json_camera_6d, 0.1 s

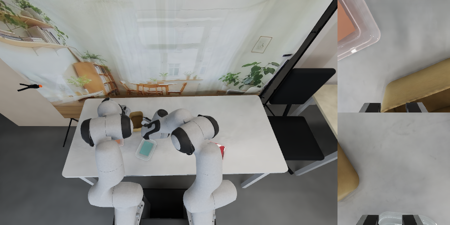R -122 138 1323, -30 47 83, 86 50 2, 22. L -323 90 1365, 35 59 73, 25 -81 54, 23. Camera 1255, -1 -57 -82
{"right": {"position": [-0.122, 0.138, 1.323], "rotation": [0.406, -0.722, 0.560, 0.863, 0.505, 0.025], "gripper": 0.022}, "left": {"position": [-0.323, 0.090, 1.365], "rotation": [-0.903, 0.007, 0.429, 0.248, -0.806, 0.537], "gripper": 0.023}}

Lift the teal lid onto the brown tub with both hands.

{"right": {"position": [-0.116, 0.153, 1.310], "rotation": [0.184, -0.827, 0.531, 0.941, 0.304, 0.149], "gripper": 0.027}, "left": {"position": [-0.311, 0.111, 1.342], "rotation": [-0.908, -0.034, 0.418, 0.276, -0.799, 0.534], "gripper": 0.026}}
